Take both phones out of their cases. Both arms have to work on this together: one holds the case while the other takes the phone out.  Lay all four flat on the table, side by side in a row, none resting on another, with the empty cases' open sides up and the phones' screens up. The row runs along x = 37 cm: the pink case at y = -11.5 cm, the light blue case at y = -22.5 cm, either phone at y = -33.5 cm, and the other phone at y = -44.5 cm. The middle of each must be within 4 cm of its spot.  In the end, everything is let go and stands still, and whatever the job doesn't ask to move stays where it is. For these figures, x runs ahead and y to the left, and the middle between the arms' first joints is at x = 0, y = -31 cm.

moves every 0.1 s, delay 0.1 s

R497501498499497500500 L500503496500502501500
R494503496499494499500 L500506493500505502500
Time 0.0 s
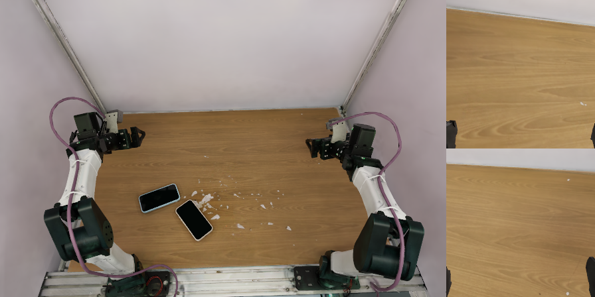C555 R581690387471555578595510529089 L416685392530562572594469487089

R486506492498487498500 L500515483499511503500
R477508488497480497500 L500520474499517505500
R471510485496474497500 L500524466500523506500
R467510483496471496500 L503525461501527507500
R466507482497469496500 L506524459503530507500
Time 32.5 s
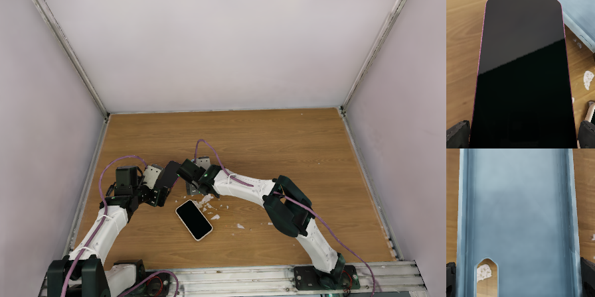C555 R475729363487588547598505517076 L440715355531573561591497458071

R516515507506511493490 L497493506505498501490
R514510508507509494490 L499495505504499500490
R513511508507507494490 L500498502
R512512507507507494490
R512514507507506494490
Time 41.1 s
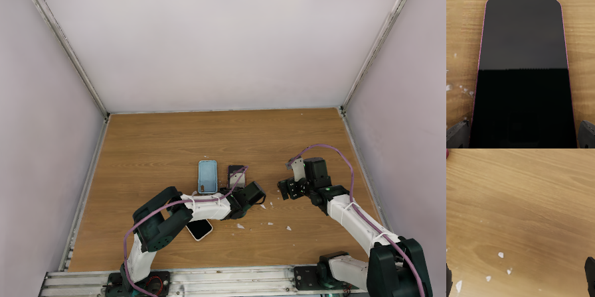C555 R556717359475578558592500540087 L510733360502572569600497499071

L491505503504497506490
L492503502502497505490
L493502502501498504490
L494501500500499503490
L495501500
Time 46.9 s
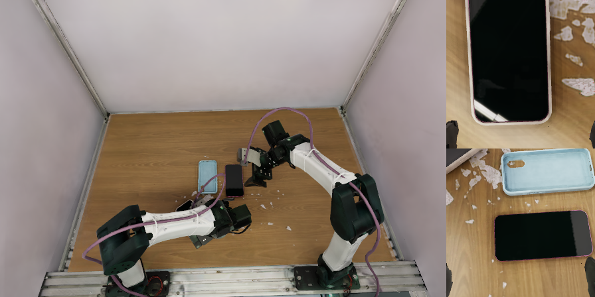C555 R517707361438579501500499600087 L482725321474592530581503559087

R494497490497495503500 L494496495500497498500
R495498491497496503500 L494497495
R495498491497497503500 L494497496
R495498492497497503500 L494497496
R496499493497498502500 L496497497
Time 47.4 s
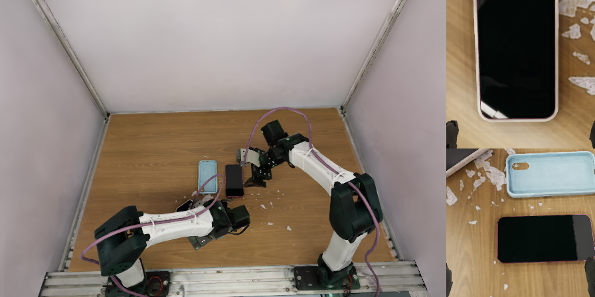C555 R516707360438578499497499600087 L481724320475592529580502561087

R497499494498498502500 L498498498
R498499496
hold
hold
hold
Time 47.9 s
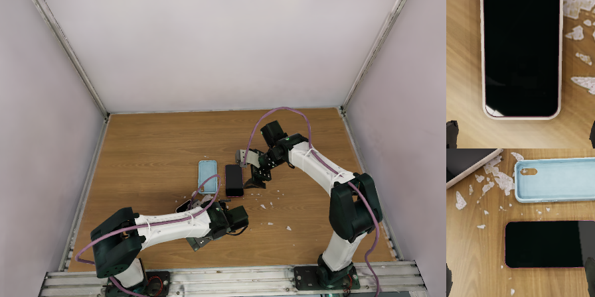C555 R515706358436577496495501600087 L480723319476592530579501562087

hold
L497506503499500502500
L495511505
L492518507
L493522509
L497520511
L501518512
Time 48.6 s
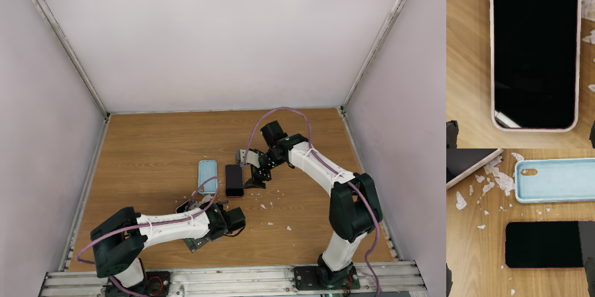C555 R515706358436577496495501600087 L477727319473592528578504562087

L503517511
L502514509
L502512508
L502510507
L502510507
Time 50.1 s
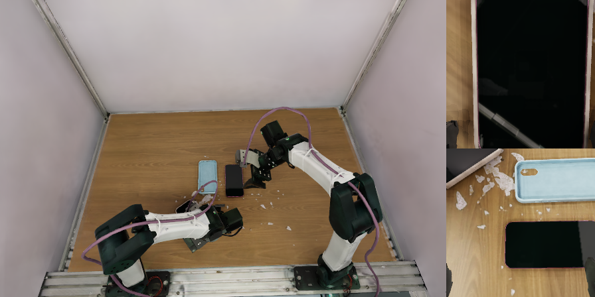C555 R515706358436577496495501600087 L477734321475592529579502562087

L500505506
L500504506
L500502505
L500500503
hold
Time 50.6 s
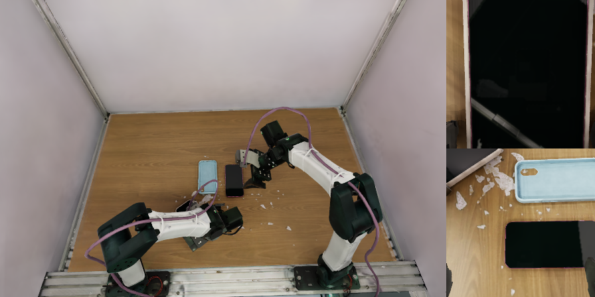C555 R515706358436577496495501600087 L477736322475592529579502561087

hold
hold
hold
hold
hold
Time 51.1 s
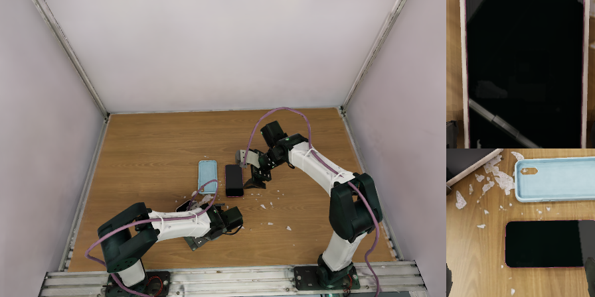C555 R515706358436577496495501600087 L477736322475592529579502561087

hold
L500500500500500500460
L500500499500500499460
L500500499500500500460
L500500499500500500460
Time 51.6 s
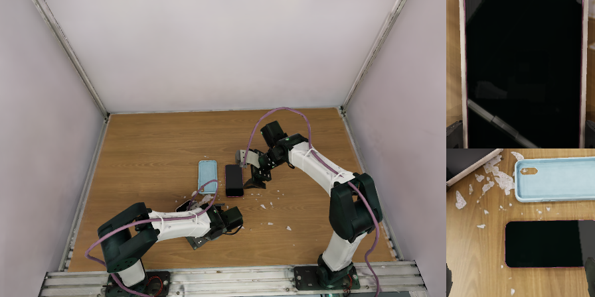C555 R515706358436577496495501600087 L477736323475592530579502561076

L500500499500500500460
L500495499
L500491499
L500478502500503500490
L499465505500506500490
L500453511500513499490
L503444519501519497490
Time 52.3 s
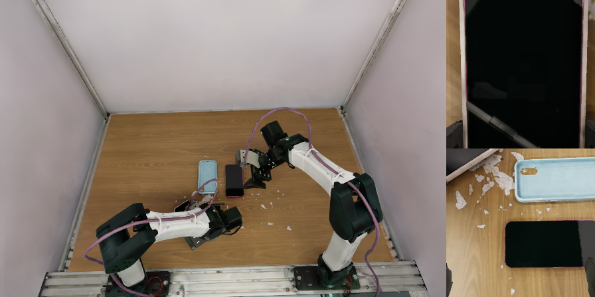C555 R515706358436577496495501600087 L475733322474592529581505559076

L503451522501524497490
L501463521501528499490
L501476519500531500490
L504483519500532499490
L505488518500533499490
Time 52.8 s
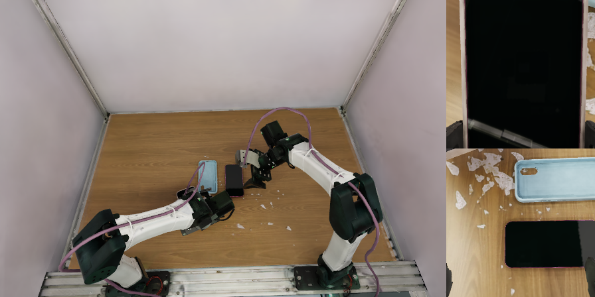C555 R515706358436577496495501600087 L473721329482593534593504536076

L506491518501533497490
L508492518501534496490
L510491520502534495490
L513489521503534494490
L515488522503534493490
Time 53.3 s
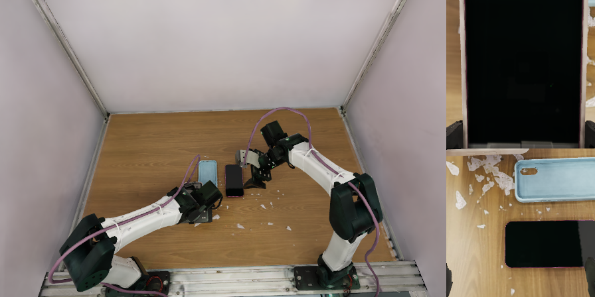C555 R515706358436577496495501600087 L470721333492594533600508503076

L515488521503535493490
L515487522503535492490
L516487522504535492490
L517486522504535491490
L517485522505535491490
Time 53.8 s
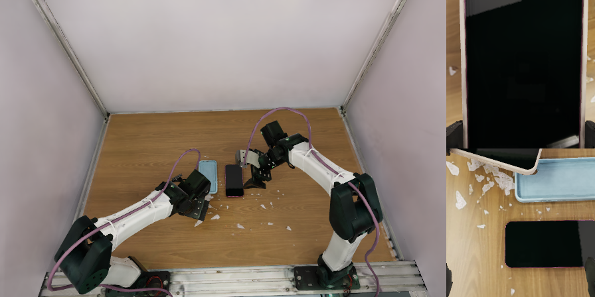C555 R515706358436577496495501600087 L469721338504595530595506468076

L518485523505535491490
L519484524505536491490
L520484526505536490490
L522482528505536489490
L522479530506536489490
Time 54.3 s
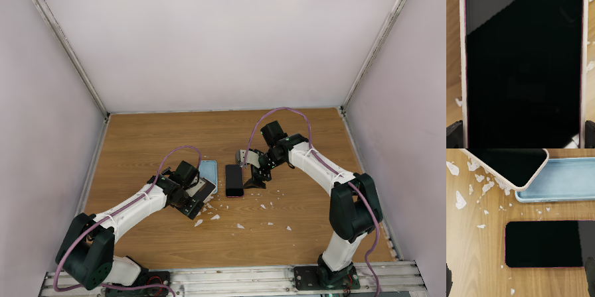C555 R515706358436577496495501600087 L466723342514597522578503438076

L522477529506536488490
L521478527506536489490
L519480524505536489490
L518480523504536489490
R495502500500500502500 L518481522504536489490
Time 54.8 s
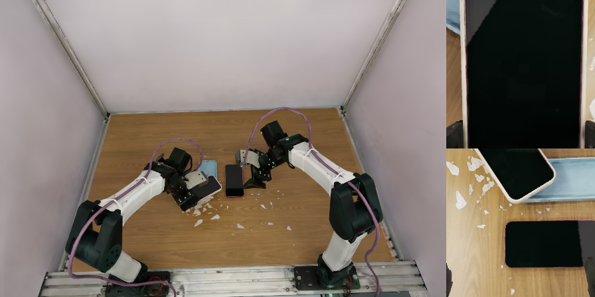C555 R515706358436577496495501600087 L466722349524596514551500414076

R489503500500500505500 L517480522503535489490
R482504500500500508500 L518481519503531489490
R478503501499500510500 L517481515503526489490
R477500502499500512500 L517482511503521489490
R479499503499500511500 L516482509503517489490
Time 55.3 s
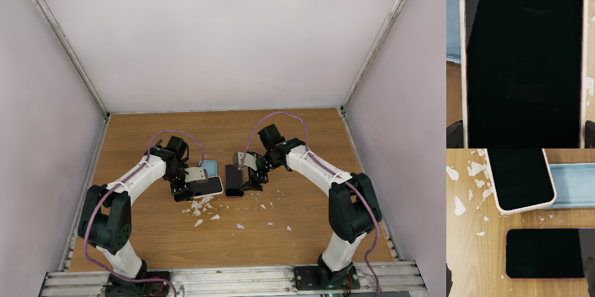C555 R512708357433575496494500600087 L466721355528596504521498402076

R482500503499501510500 L517482509502514489490
R486501502498500508500 L517483509502510489490
R487502502498500508500 L517483510502509489490
R487501502498500508500 L516484509502508489490
R486503501497500508500 L516483510502507489490
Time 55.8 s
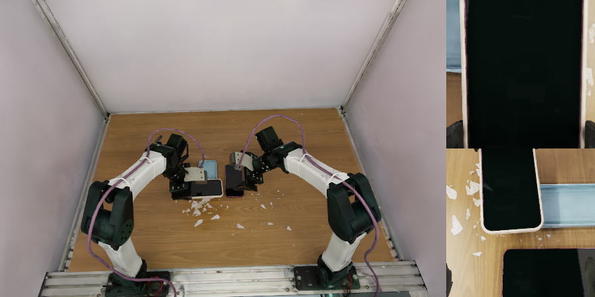C555 R507708358428569498495498600087 L466721355529596499508497400076

R486504500497500507500 L516483510502507489490
R489503501497500505500 L517483510502505489490
R492504501497500504500 L517484509502504489490
R495504501497500503500 L517484508502503489490
R496505500497499503500 L516484508502502489490
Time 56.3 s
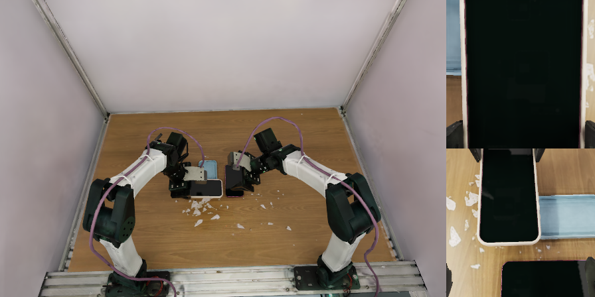C555 R505708358424565498496498600087 L465720356529596498503497400076

R496505499496499502500 L516484508502502489490
R497505499496499502500 L516485507502501489490
R497506500496499501500 L513490504501501491490
R498505501 L510494500500501494490
R499502501 L506497500500500496490
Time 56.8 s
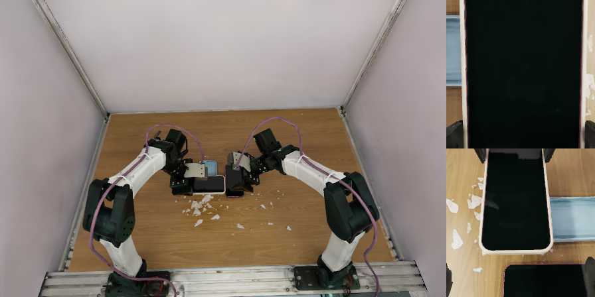C555 R504709357423564496495500600087 L468717358535594499502498400076

R499498502 L504498501
R500495502 L502498502
R500495503 L501499502
R500495503 L500499502
R500495503
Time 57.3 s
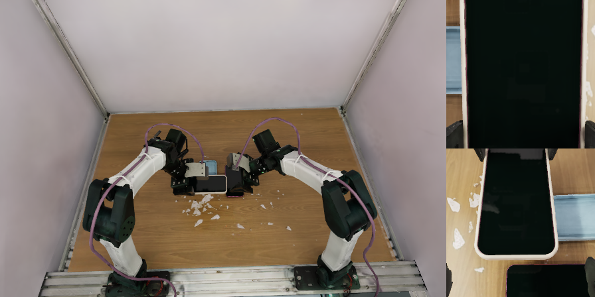C555 R504710357423564494494502600087 L469717358538593499502498400076

R499496502
R500497501
hold
hold
hold
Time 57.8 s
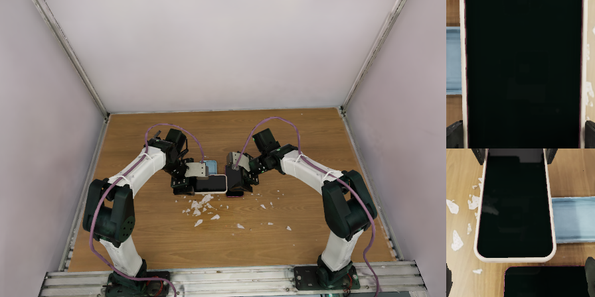C555 R503710358423564495494501600087 L469717358538592499502498400076

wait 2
R496500500
R493501500501501501500
R485505500
R477508500501502502500
R473512500501502502500
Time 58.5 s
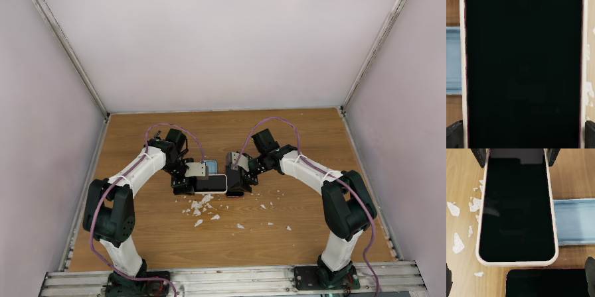C555 R502709357423563495494502600087 L469717358538592499502498400076

R475517502501503501500
R483519504500504500500
R489520504500504499500
R493519503500504499500
R496521502500503498500
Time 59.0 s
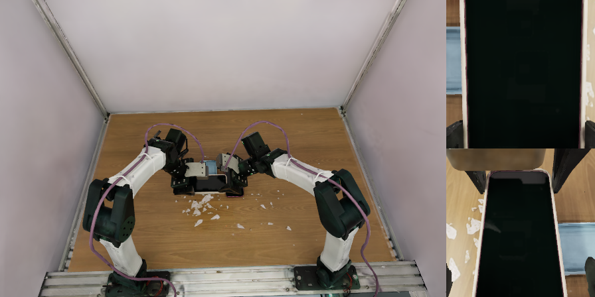C555 R493710357420560495494500600087 L469717358538592499502498400076

R498523501499503497500
R501525499499502497500
R502525498498502497500
R502525498499502497500
R502525498499502497500
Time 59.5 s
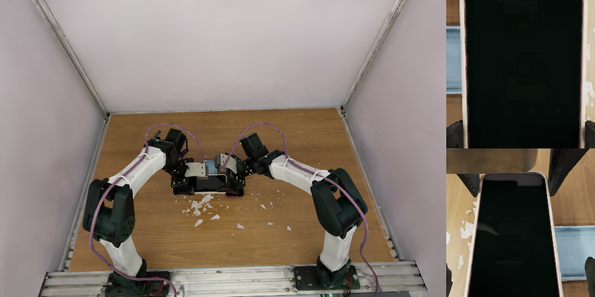C555 R492711358420559497495499600087 L469717358538593499502498400076

R502525497499502497500
R502525497498502497500
R502524497498502497500
R502523497498502497500
R502522497499502497500
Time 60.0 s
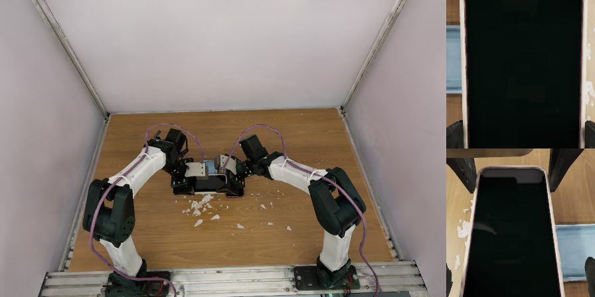C555 R491713358420559497496499600087 L469717358538593499502498400076

R502520496499501496500
R502519496499501496500
R503519496498501496500
R503519497498502497500
R503517497499502497500
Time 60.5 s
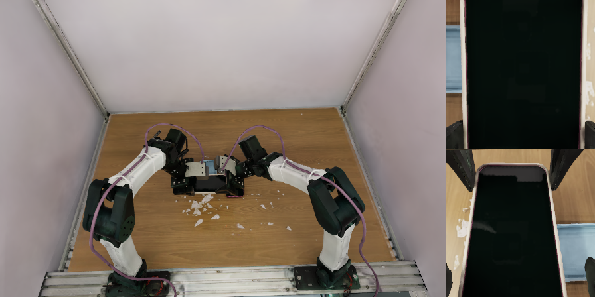C555 R491715358420560497496499600087 L469717358538593499502498400076

R503513498
R500504500
R499498502
R499497501
R500498500
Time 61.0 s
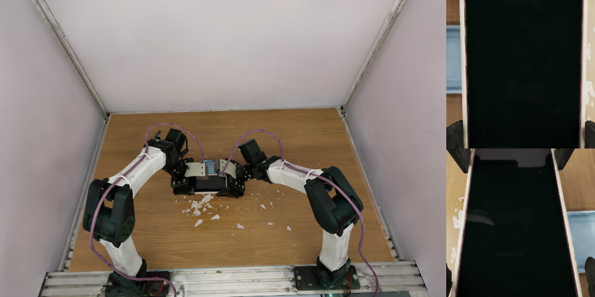C555 R492719357422562498497500600087 L469717358538593499502498400076

hold
hold
R500499499499499500460
R500499499499499500460
R500499500500499500460
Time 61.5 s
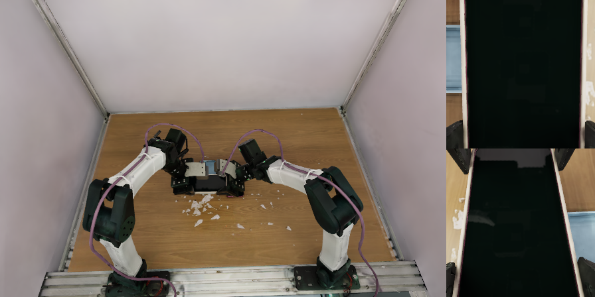C555 R492719357421562498497500600077 L469717358538593500502499400076

R500499500500499500460
R500499500500499500460
R500499500498499501490 L500500499502501499490
R500499500495499503490 L500500499504500497490
R500498500492499505490 L500500499507500495490
R499498499488498507490 L500500499511500493490
R499497499486499508490 L501499501514500492490
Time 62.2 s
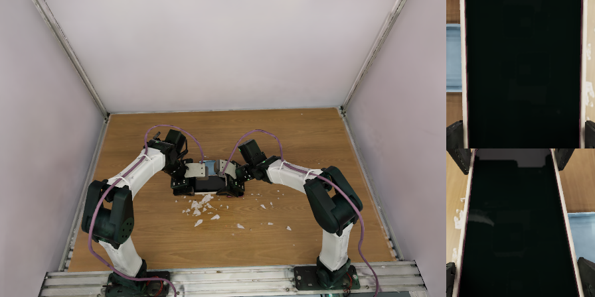C555 R491719356421561496496501600077 L469717357538592501504499400076

R501495501483500509490 L502497505517502491490
R503494503482502509490 L505496508518503491490
R504493504480503509490 L505497509518504491490
R503494503482503507490 L505498509515504493490
R503494503485504505490 L504499509512504494490
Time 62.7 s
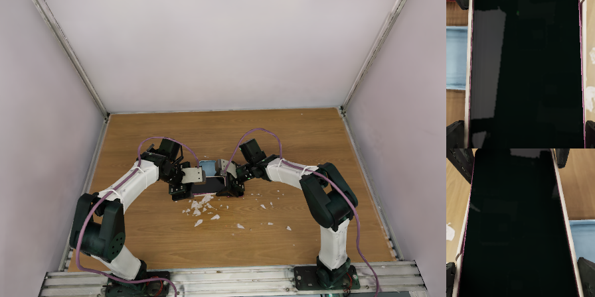C555 R491720356417554487491509599077 L468717356544589513507511401077

R503494503489505504490 L504498509508504496490
R503494503492505503490 L504498508504505496490
R502494503496505503490 L503498508500505496490
R503494502500506504490 L503499507496505496490
R503495501504506504490 L504499506491505495490
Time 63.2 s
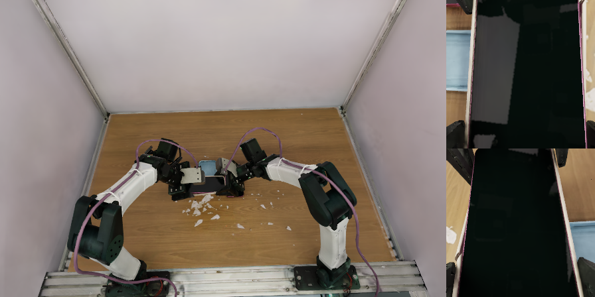C555 R491719356416552487491511599077 L468716357545588515506513401077

R504495499508505503490 L505501503488505494490
R504492501511505502490 L504500504487504494490
R502490501514504502490 L502500503487504495490
R502490502514503502490 L501501501488502496490
R501490501514501502490 L499503499488501496490
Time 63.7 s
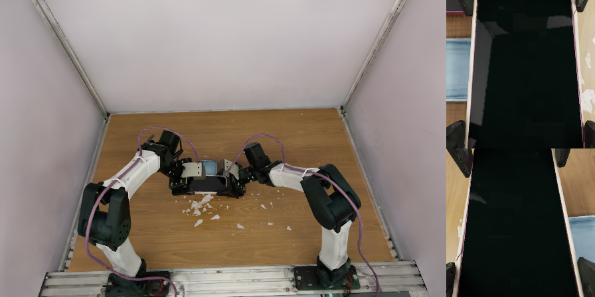C555 R492721357414551496498505600076 L470716358548588501501501400077

R499491500510500499490 L498504497492500499490
R499491500507499497490 L498505497495500502490
R499491499505498493490 L497505496498499506490
R499492499503498490490 L497506496499499510490
R499492499502498488490 L496506496500498512490
